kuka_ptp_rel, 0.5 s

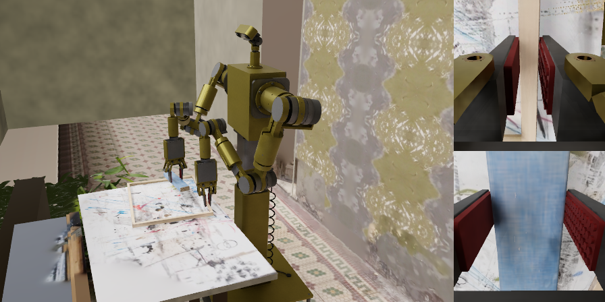R joints -61 104 -155 96 24 -119 -25, 360 -100 65, 0 0 -100, -98 -20 0, 47. L joints -98 -105 161 -110 -5 127 17, 261 116 25, -2 0 -100, -100 3 2, 12. Torso joints 268. Base. Camera 675 1676 859, -29 -89 -34, -95 31 0

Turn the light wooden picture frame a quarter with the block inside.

R: PTP_REL {A1 0.02, A2 -3.46, A3 -1.34, A4 4.37, A5 2.42, A6 -0.30, A7 -7.07}
R: GRIP(3.3)
L: PTP_REL {A1 -2.41, A2 3.59, A3 -2.60, A4 -1.89, A5 -3.56, A6 -0.33, A7 6.74}
L: GRIP(0.0)
